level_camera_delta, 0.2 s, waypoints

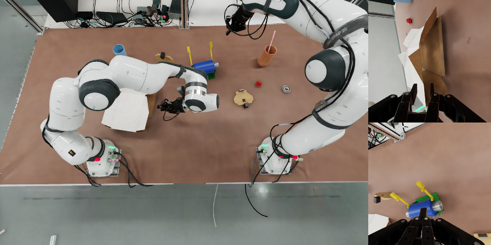R 242 764 782, -37 93 5, 92 37 -13, 1. L -149 905 374, -85 51 13, 49 86 -17, 30. Camera 1051, -1 95 30, 100 1 0

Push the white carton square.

R500500500500500500501 L484506480510497510501
